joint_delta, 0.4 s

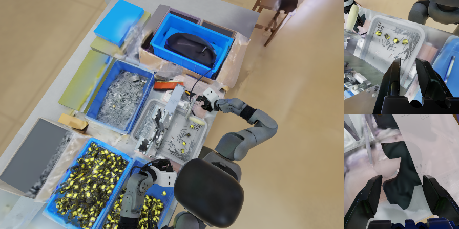R joints 32 -51 -29 -19 71 46 -6, 134 -359 14, 49 -16 -86, -32 -95 0, 57. L joints -104 76 -86 -33 -35 -10 -60, 150 20 170, -31 -53 -79, -45 81 -38, 22. Camera 146 -6 853, 13 -23 -96, -86 -50 0

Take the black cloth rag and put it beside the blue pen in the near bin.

R595502406450537524521493 L500500500500500500500501
